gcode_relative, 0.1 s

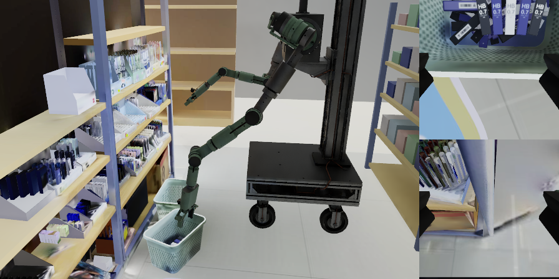R 734 -416 559, 75 3 -67, 3 -100 -1, 75. L 560 543 239, 16 -7 -98, -38 -93 0, 75. Base. Camera 252 2001 1194, 12 -93 -34, -99 -13 0

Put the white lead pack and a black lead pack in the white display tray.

M100 (base) 3.3 -4.2 0.0
